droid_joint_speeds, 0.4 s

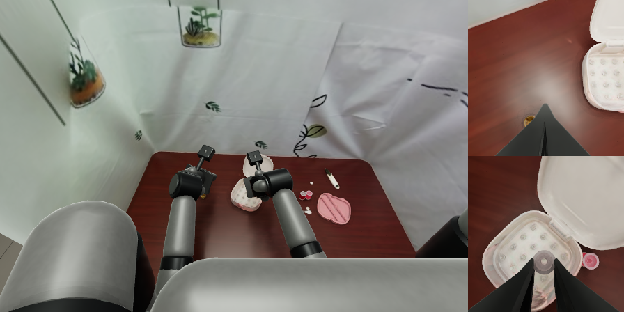R joints 17 -5 -23 -111 -16 66 -2, 510 -11 79, 55 17 -82, 29 -96 -1, 19. L joints 21 4 -4 -126 -42 55 -53, 518 150 104, 57 -31 -76, -47 -88 1, 0. Torso joints 699. Base. Camera 64 58 697, 69 0 -72, 0 -100 0

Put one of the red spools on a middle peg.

[-0.04, -0.05, -0.01, 0.16, -0.01, -0.08, 0.01, 0.86, 0.00, 0.00, 0.00, 0.00, 0.00, 0.00, 0.00, 1.00, 0.000, 0.000, 0.000, 0.000]
